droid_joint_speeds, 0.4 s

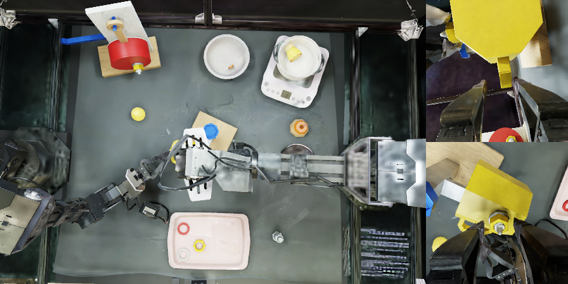R joints -2 25 -15 1 78 173, 8 19 133, -1 2 -100, -99 -11 0, 34. L joints -26 32 55 118 86 -82, 34 92 78, 58 -82 -4, 5 9 -99, 33. Camera 3 -17 860, 9 -1 -100, 3 -100 1

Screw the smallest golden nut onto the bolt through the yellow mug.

[0.00, 0.04, -0.08, -0.01, 0.08, -0.84, 0.50, 0.00, 0.00, 0.00, 0.00, 0.00, 0.00, 0.51]
